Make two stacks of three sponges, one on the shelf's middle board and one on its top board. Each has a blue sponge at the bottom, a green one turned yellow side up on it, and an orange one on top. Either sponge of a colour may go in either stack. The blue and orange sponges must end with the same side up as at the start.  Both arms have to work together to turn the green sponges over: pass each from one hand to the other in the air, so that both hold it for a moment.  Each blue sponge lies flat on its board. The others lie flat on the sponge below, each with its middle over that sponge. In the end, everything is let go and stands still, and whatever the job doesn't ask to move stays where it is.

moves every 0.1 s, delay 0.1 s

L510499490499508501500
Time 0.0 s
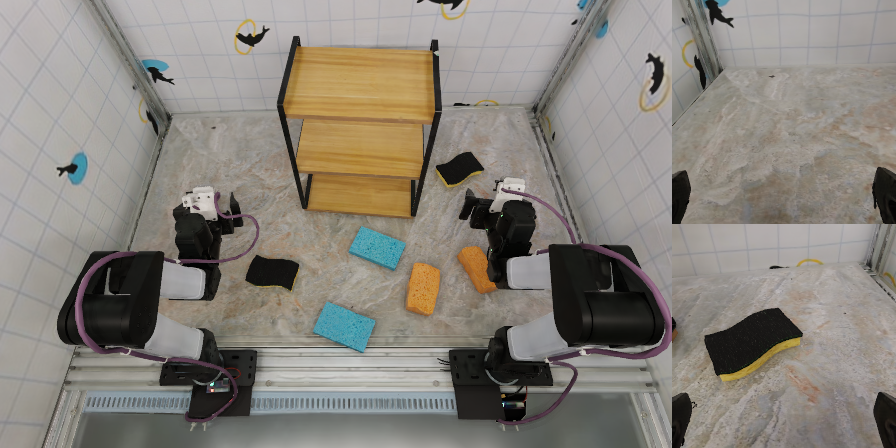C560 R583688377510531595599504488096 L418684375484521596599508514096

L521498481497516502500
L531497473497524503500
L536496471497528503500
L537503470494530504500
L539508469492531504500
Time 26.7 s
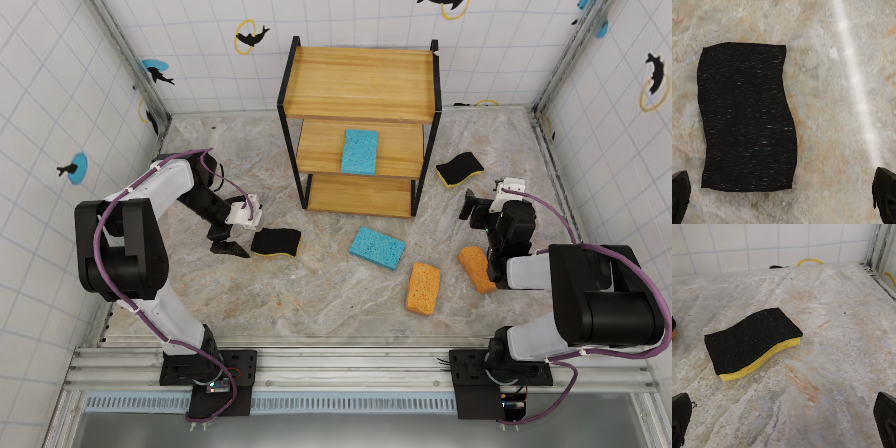C560 R583688377510531594599504488096 L444695351550586487481495402096

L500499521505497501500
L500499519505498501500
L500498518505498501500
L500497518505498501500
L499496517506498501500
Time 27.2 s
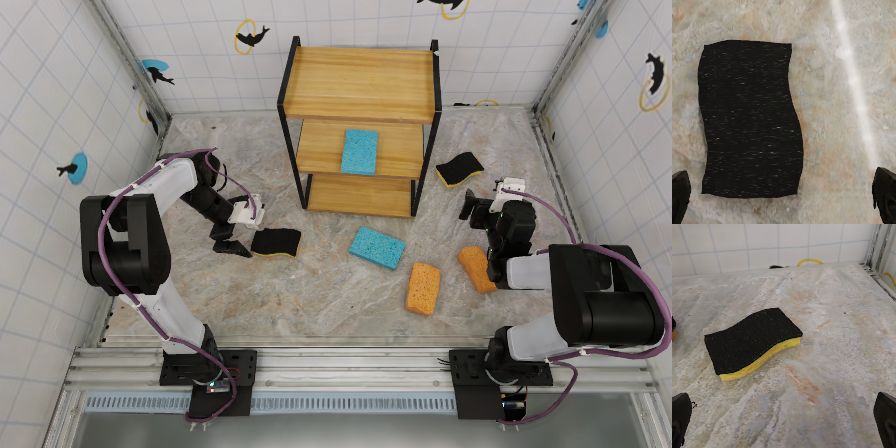C560 R583688377510531594599504488096 L445696352549586486482494402096

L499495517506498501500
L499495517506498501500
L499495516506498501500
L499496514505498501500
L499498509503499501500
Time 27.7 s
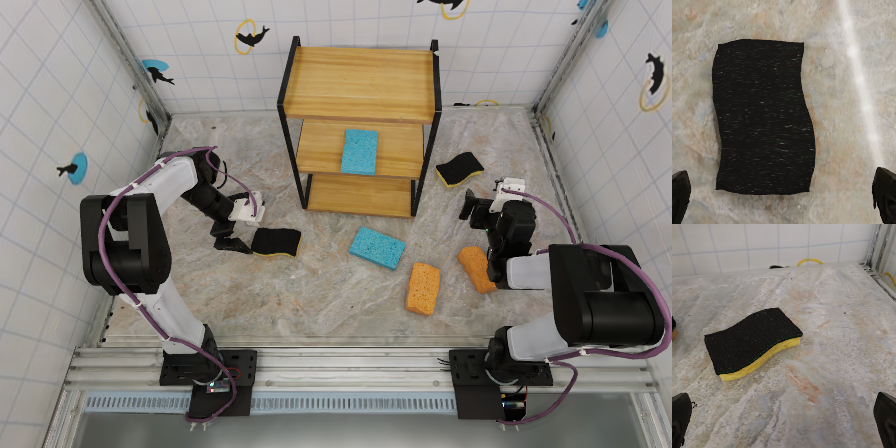C560 R583688377510531594599504488096 L445696355549586490483498401096

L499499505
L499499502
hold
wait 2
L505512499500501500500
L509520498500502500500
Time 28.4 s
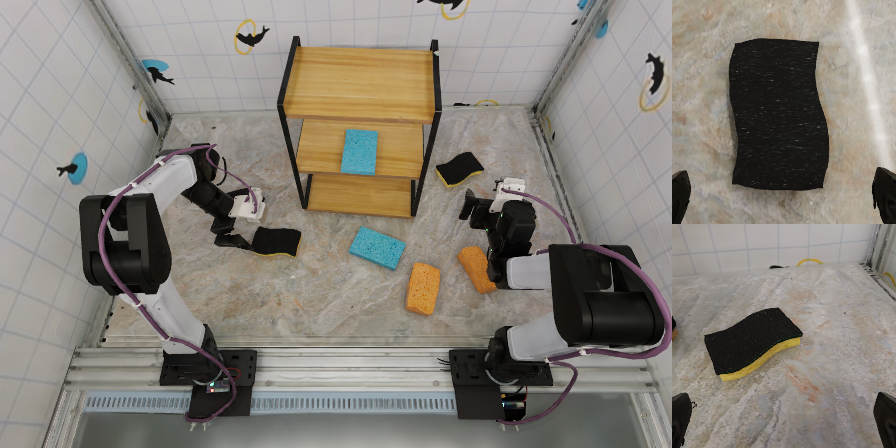C560 R583688377510531594599504488096 L445695357549587492484500401096

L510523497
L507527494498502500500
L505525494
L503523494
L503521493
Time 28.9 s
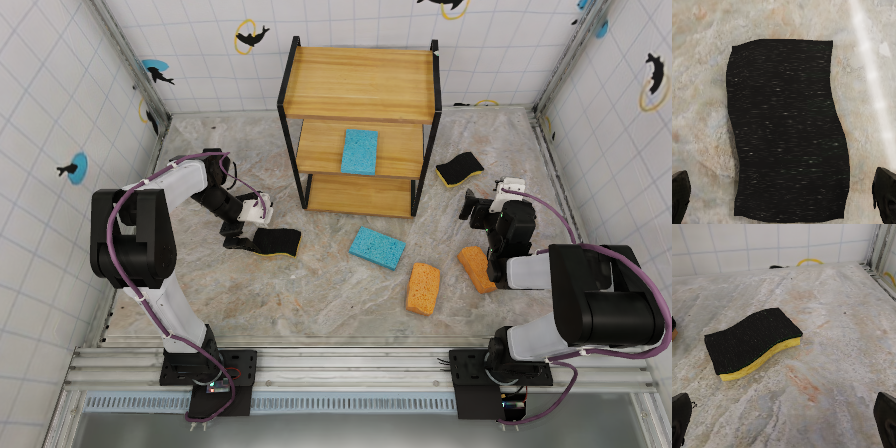C560 R583688377510531594599504488096 L448703358549587491481501402096

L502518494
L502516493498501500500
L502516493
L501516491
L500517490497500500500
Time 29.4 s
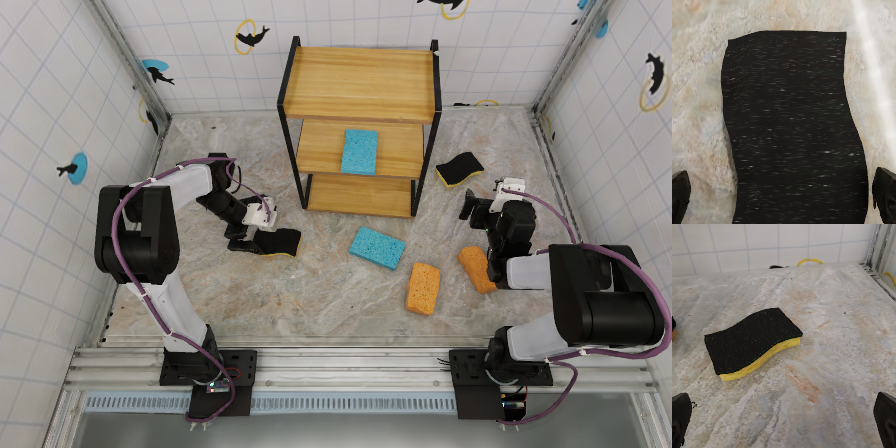C560 R583688377510531594599504488096 L449706358549587492480502402096

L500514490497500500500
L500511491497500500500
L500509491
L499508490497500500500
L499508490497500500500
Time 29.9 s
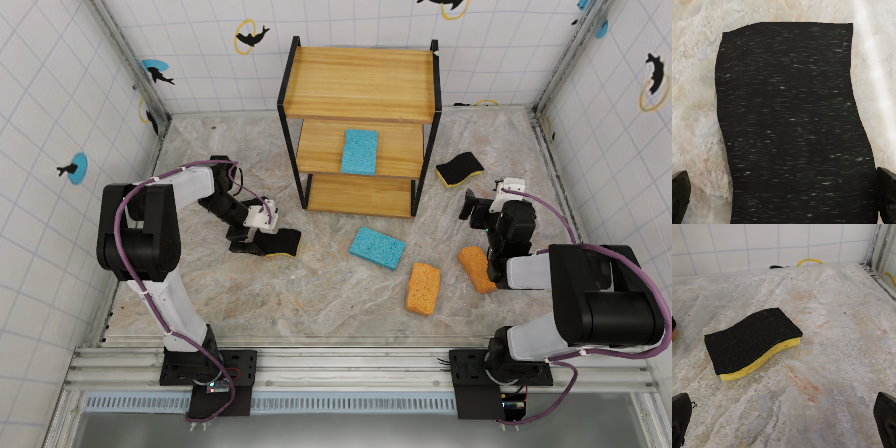C560 R583688377510531594599504488096 L449708358549587492480502402096

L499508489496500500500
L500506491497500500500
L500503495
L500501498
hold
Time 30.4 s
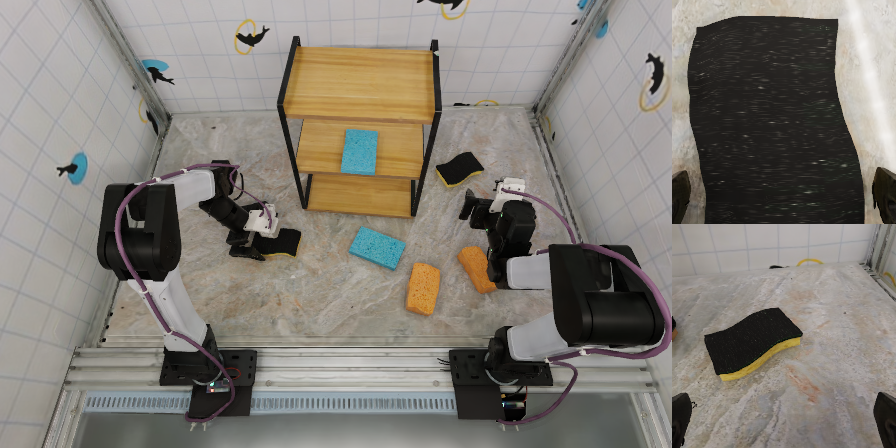C560 R583688377510531594599504488096 L449710356549587489480499402096

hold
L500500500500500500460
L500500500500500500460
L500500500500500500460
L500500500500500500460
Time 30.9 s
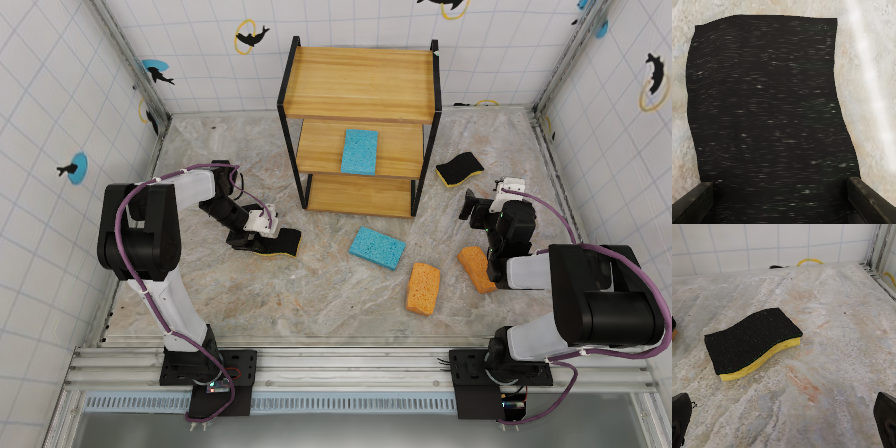C560 R583688377510531594599504488096 L449710356549587489480499402058

L500500500500500500460
L500500500500500500460
L500500500500500500460
R490494494498498508500 L502489500505500496490
R479488488496496516500 L503478500511501492490
R471481483495495523500 L507467500516501488490
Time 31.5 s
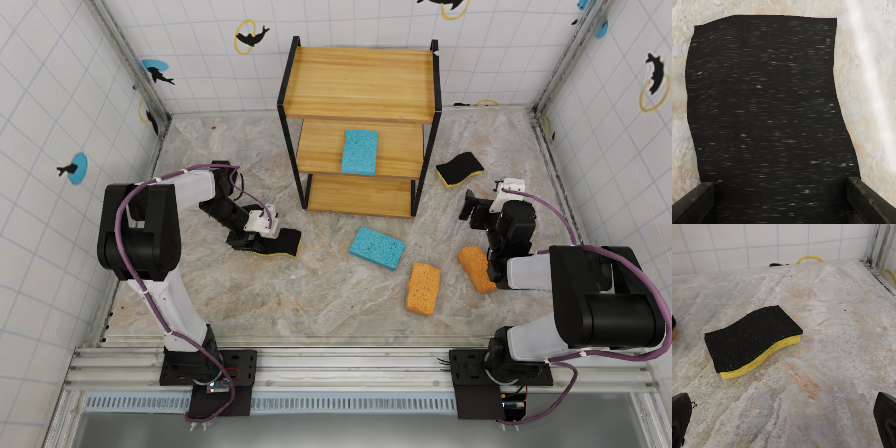C560 R581685375507532595599511489096 L450709354551586491480502402058

R465482482494494526500 L511458503520502485490
R465489481490493528500 L515455508523502483490
R465492481488493529500 L519456509524502482490
R465490480488493529500 L523458507523502482490
R465488479488493530500 L525457508524502482490
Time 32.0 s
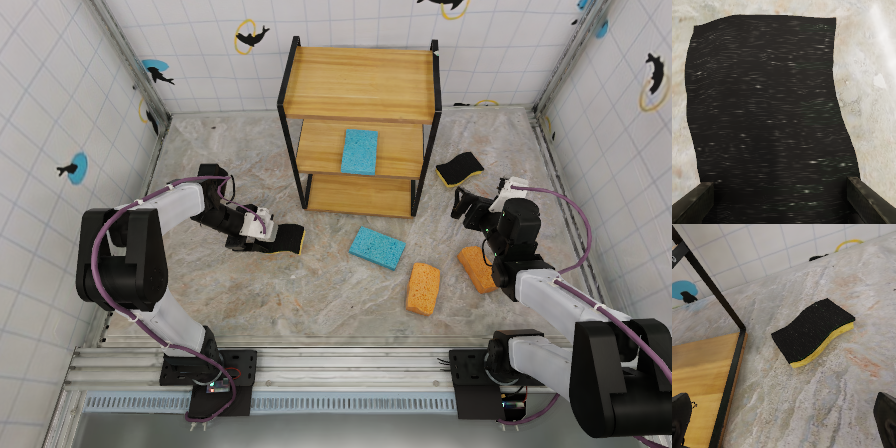C560 R569677369489536592591541495096 L455698353564576507481525405058

R464486478488493529500 L529456509525502482490
R465484478488493529500 L531456509525501482490
R464482477487492529500 L533455508524502482490
R464481477486492528500 L533454509524502481490
R464480477485491528500 L532453511524503481490
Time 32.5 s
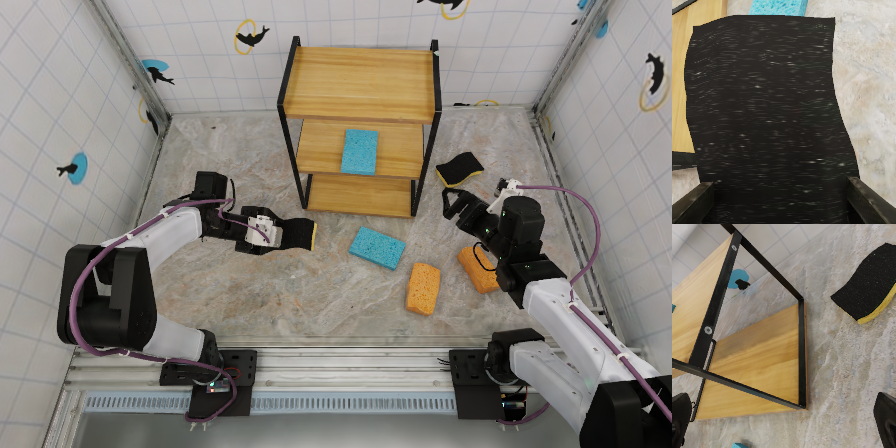C560 R556670361469540586573568495096 L465689352576561521486547413058

R463479476484491527500 L532452510524503481490
R464478475483491526500 L532450509525504482490
R464477474483491526500 L532447508525505482490
R466476474483491525500 L531445508526506482490
R466476474483490524500 L530445508526507482490
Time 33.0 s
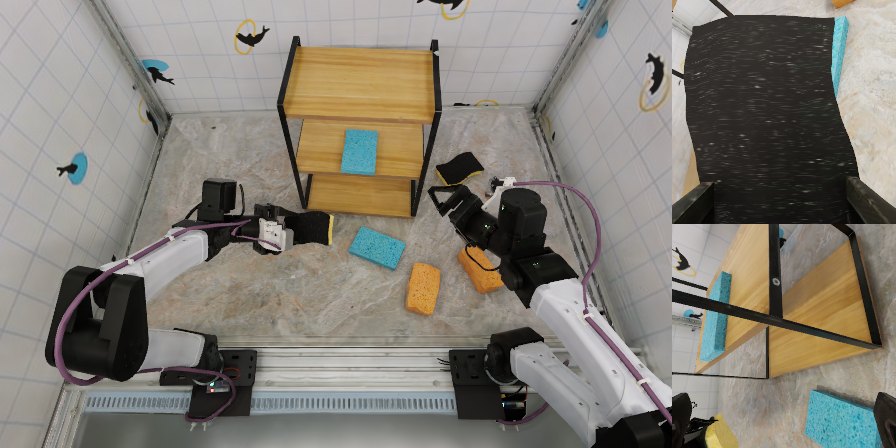C560 R545663355450542576552584488096 L475681352586544526491563423058

R466475474483490524500 L530445506526508482490
R465474474483490524500 L531444504526508482490
R464474475483490525500 L531446503526508482490
R466475478484490523500 L529450503524508484490
R474479483487492518500 L521459504520506487490
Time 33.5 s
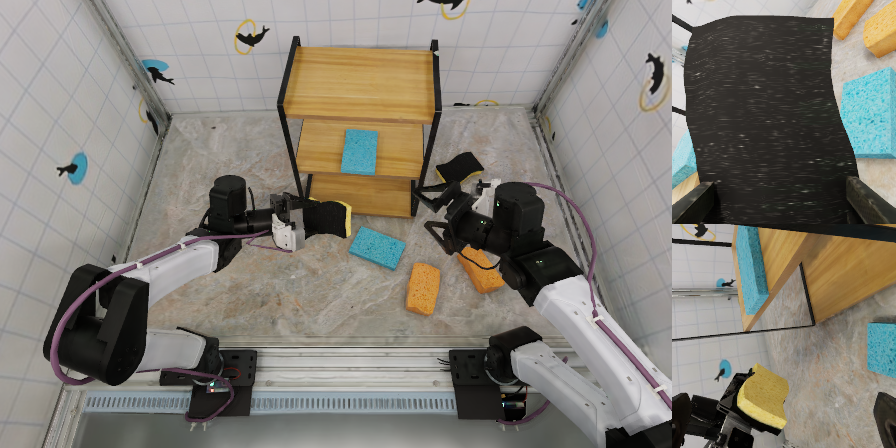C560 R531656346430538560528592474096 L488669352594522524497580440058

R477480487490493516500 L517462504518504488490
R479482490491494514500 L515464503517504489490
R479482492493494513500 L515467502516504490490
R481481494495495512500 L513469502515503491490
R484479496497496511500 L511470503514502491490
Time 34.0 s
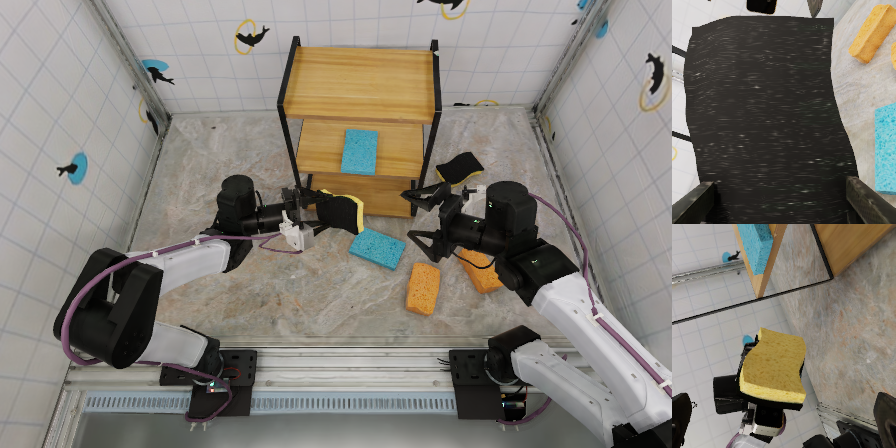C560 R525654343422535552517591463096 L493664352597512521500585448058

R488481497499496508500 L508472503512502492490
R489482498500497508500 L507473504512501493490
R488482498500496508500 L507473503512501493490
R486482497500496508500 L508472503512502493490
R486484498499496508500 L509472504512502493490
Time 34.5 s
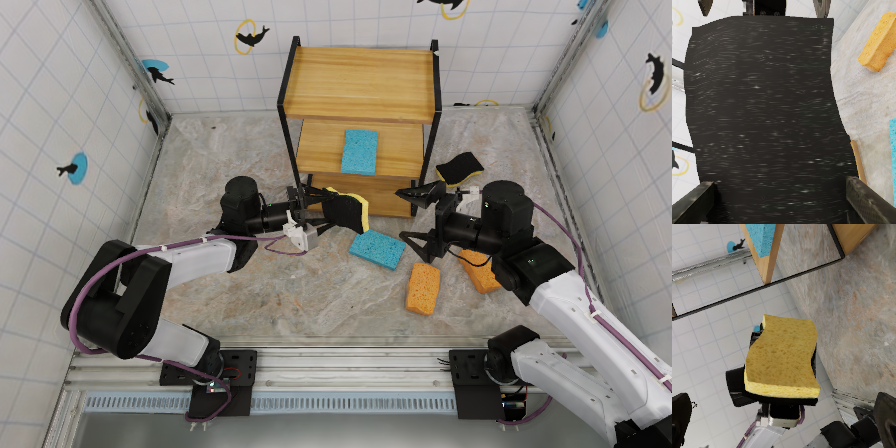C560 R522652342419532550512591460096 L496663352598509520502587451057

R489485498500496506500 L507472504511501493490
R493486499501497505500 L505471504511500494490
R495487499502497504500 L503471505511500494490
R495487499502498503500 L503472505510500494490
R496488499503498503500 L502473505510499494490
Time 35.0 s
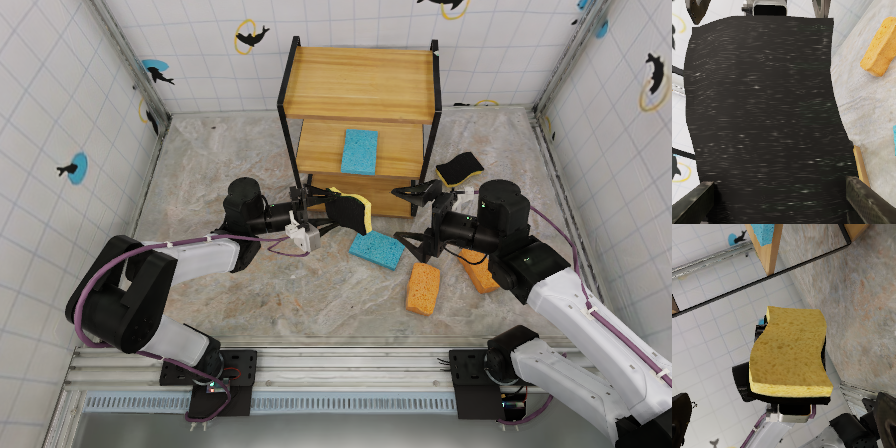C560 R520651342418531548509590458096 L497662352598506519503588453057

R496489499503498502500 L502474505510499495490
R497489500503498502500 L502477505509500496490
R497491499502498502500 L502482504507500497490
R498495500 L501489502504499498490
L500496500
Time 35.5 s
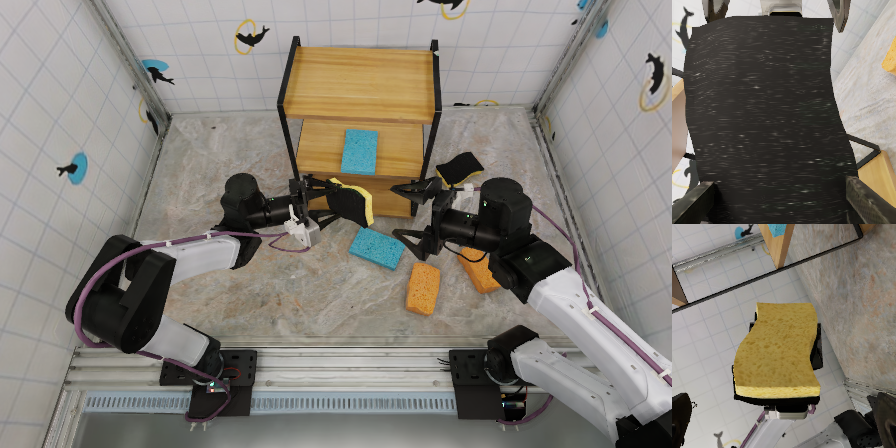C560 R519649342416527547508592460096 L498656353598501519507591460057

hold
hold
hold
R492499500499501498500
R483498501498501497500
R477500504498502496500
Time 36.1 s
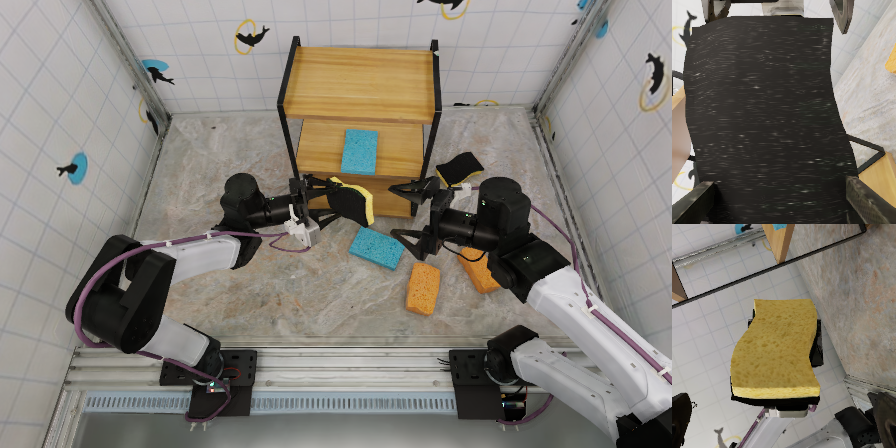C560 R514647340414528543510591460096 L498656353598501519507592460057

R479504509498504496500
R490507511498506497500
R492505513500506498500
R493502513501506499500 L499503500
R490501513502505499500 L499503500
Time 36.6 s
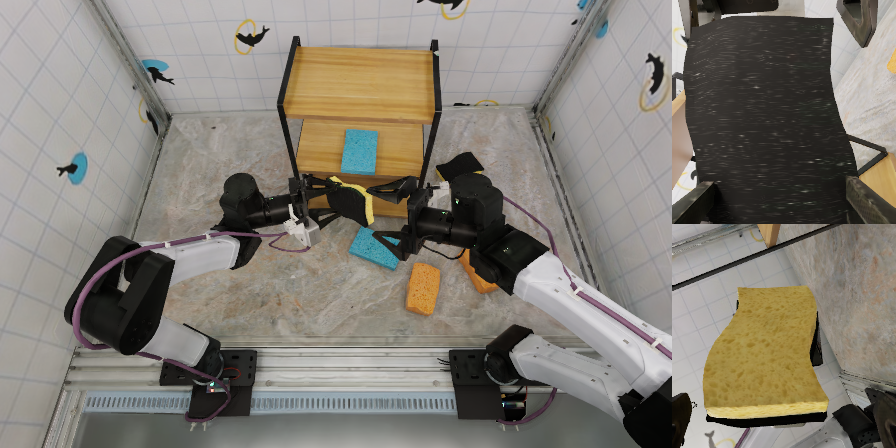C560 R508650341415532542512590458096 L498655353598500519507592461057

R493500511502505500500 L499503500
R495499511502505500500 L499503500
R496498510502504500500 L499503499
R495499510502504500500 L499503499
R494500510502504500500 L499503499
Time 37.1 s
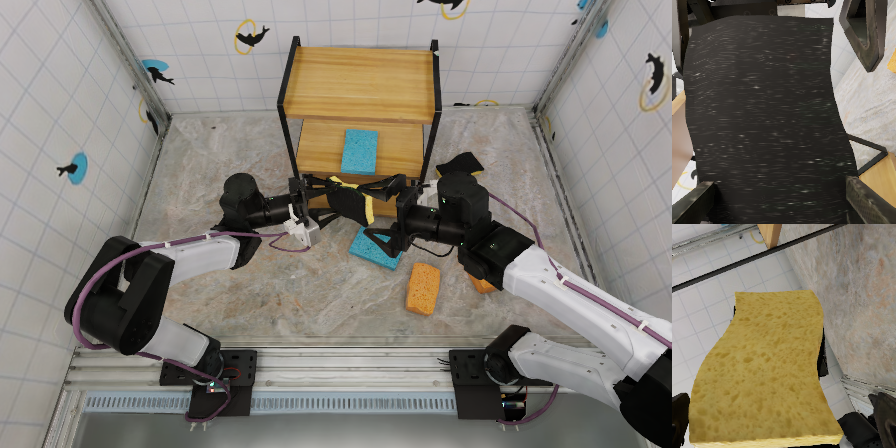C560 R505650344416532543512590458096 L498655353598500519507592461057

R494500509501504500500 L500503500
R496500509501504500500 L500502500
R499498508502504500500 L500502500
R501498507502504500500
R501499506501503499500
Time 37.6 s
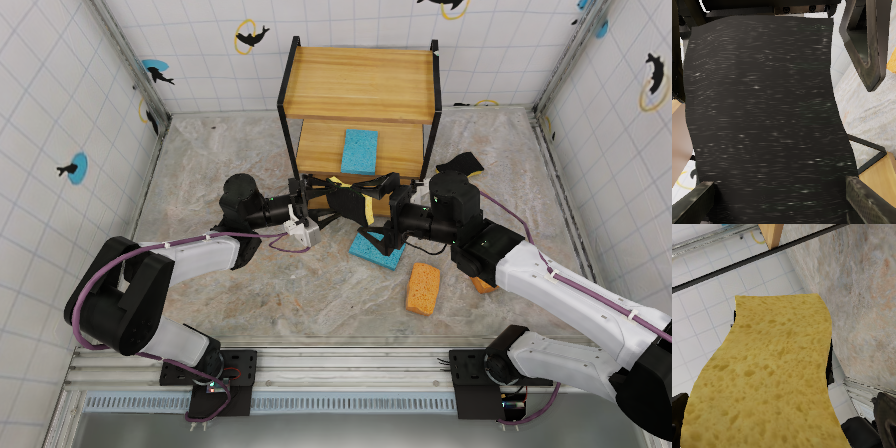C560 R502651345416531544511590458096 L497656353598501519507592460057

R501500505501503499500
R502500505501503499500
R502501503
R501501502
R501501501
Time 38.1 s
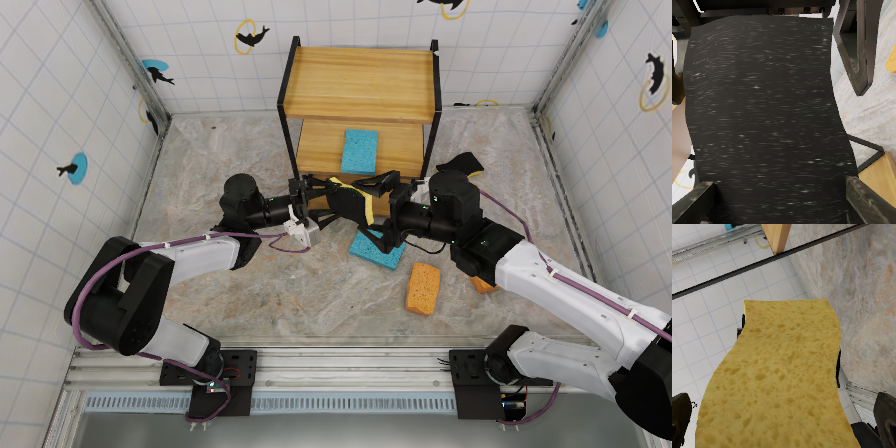C560 R503650346417531546511590459096 L497656353598501519507591460057

hold
hold
R500501500500500500460
R500501500500500500460
R500501500500500500460
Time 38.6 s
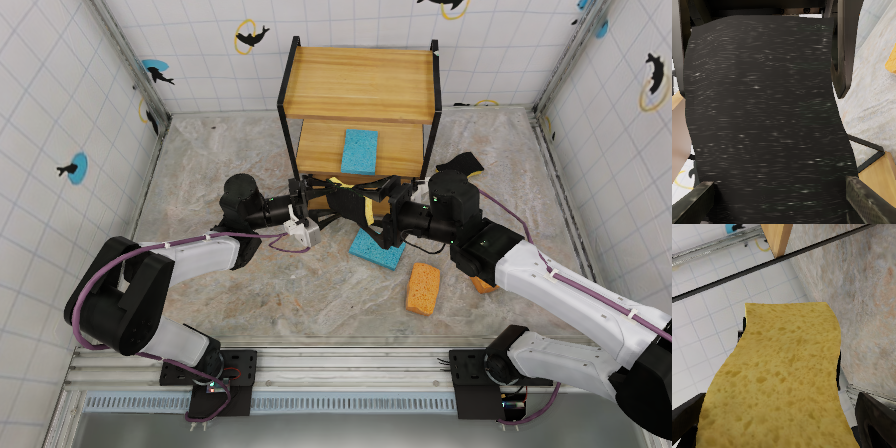C560 R503650346417531547511591459058 L497656353598501519507591460057

R500502499499500500460
R500502499499500500460
R500502499499500500460
R500502499500500500460
hold
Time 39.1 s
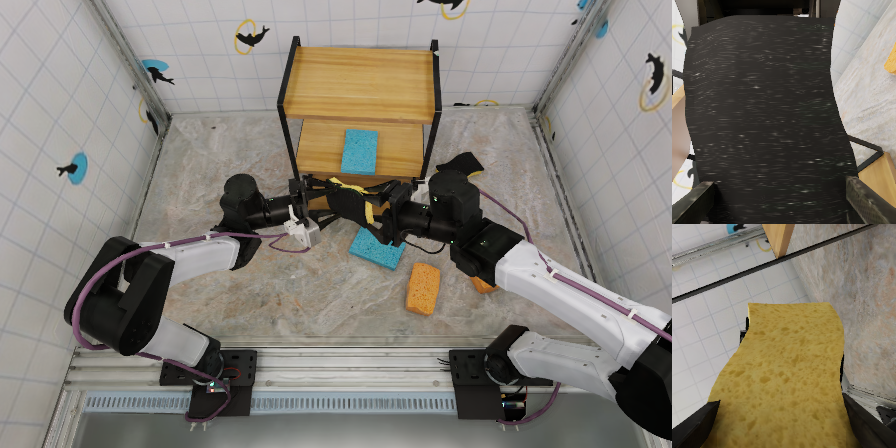C560 R503650346417531547510591459056 L497656353598501519507591460057

hold
hold
hold
R500502499
hold
hold
R500502499
R500502499
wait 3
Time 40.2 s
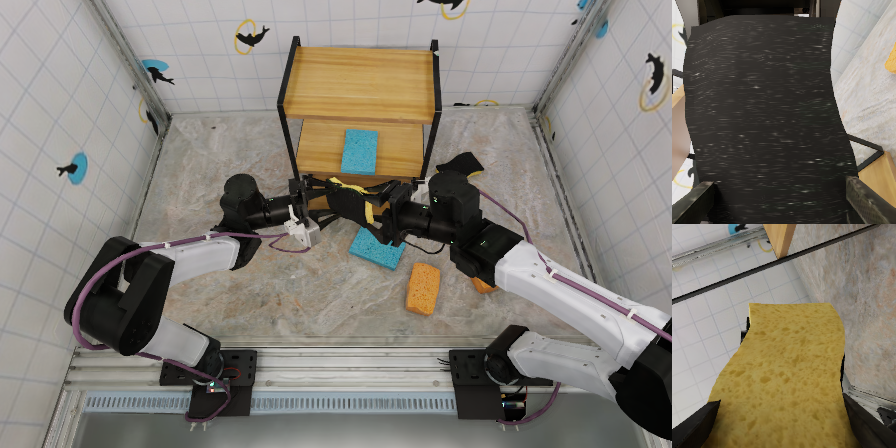C560 R503650346417530547510591459056 L497656353598501519507591460057

hold
L500499500500501500540
R501502500 L500499500500501500539
L500499500500500500532
hold
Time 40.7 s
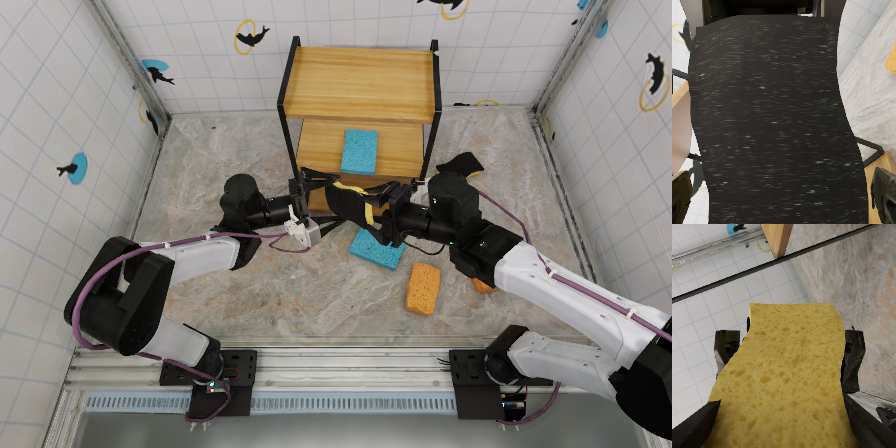C560 R503651346417531547510591459056 L497656353598501519507591460095

hold
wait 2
R508497495504500492490 L486500498499499499500
R515495490509501485490 L472500495497497499500
R518491485513502480490 L466500493491493497500
R519486484517503478490 L467499492485490495500
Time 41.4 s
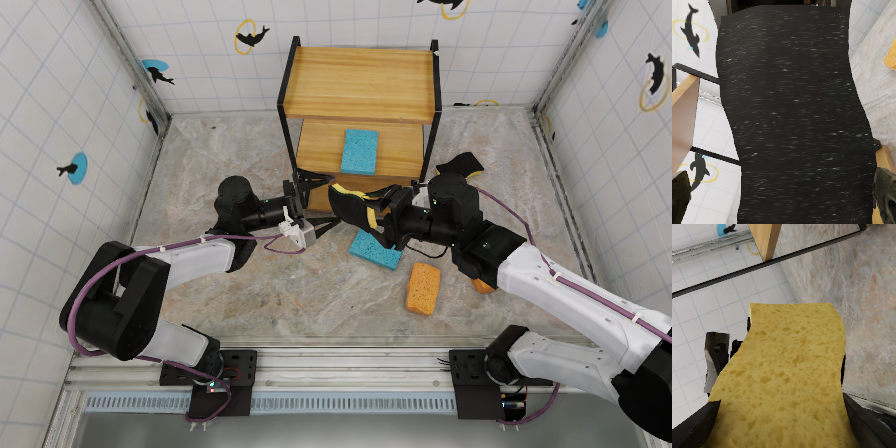C560 R505651342421538548522591465056 L490655352597500525511590458096

R516491484517504476490 L479501492480489494500
R516496486517506475490 L485505497477487494500
R514499487518507474490 L487508502474484494500
R514498489518508474490 L488511504473482494500
R511495494519509475490 L489514504472481494500
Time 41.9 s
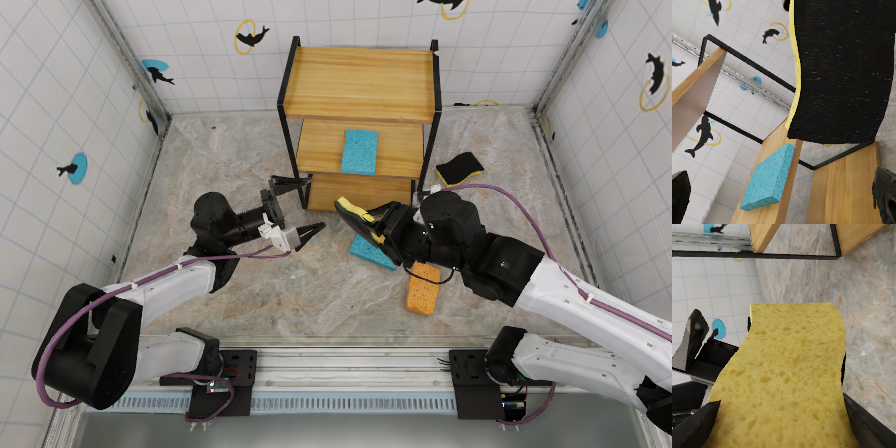C560 R506652333432549555546586481055 L485653349593499537523580445096

R510493499519510475490 L489516503472481494500
R507494505519511475490 L488519504471480494500
R503498509518512473490 L487520504471479494500
R501500512518512473490 L487522503471479494500
R499498513518512473490 L486524502472479494500
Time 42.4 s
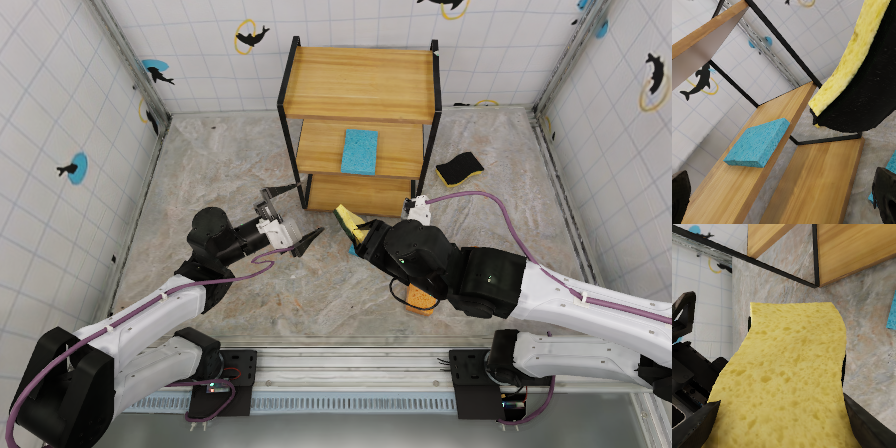C560 R503652330452555569572569495055 L482654347583505556543558431096

R500496517518512473490 L484527500472479495500
R501493520518511473490 L484528499472478495500
R504492524518511473490 L483529497473478495500
R506491526518510473490 L483531496473478495500
R508490528517510472490 L481534495473477495500
